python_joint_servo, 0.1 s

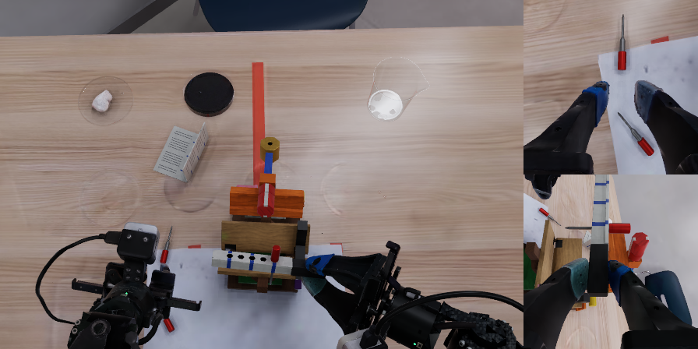R joints -10 50 -33 99 -30 0 30, 228 -56 185, 49 84 -22, 59 -13 80, 15. L joints 8 -30 27 94 -26 16 40, 259 152 52, 53 -8 -84, -19 -98 -3, 21. Camera 125 2 814, 33 -1 -94, -3 -100 0
right.servo_j([-0.178, 0.878, -0.585, 1.723, -0.531, -0.003, 0.527])
right.gripper.move(0.015)
left.servo_j([0.148, -0.523, 0.468, 1.647, -0.445, 0.288, 0.695])
left.gripper.move(0.021)

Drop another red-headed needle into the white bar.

right.gripper.move(0.000)
left.servo_j([0.132, -0.510, 0.470, 1.616, -0.461, 0.272, 0.695])
left.gripper.move(0.022)
